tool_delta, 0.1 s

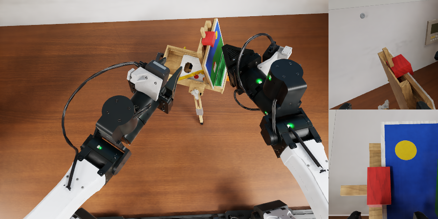R 155 570 372, -43 25 87, 31 94 -12, 34. L 15 538 315, 55 0 84, 84 -2 -55, 41. Camera 896, 0 93 37, 100 0 0

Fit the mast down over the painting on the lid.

R499492471502499499501 L500500500500500500501
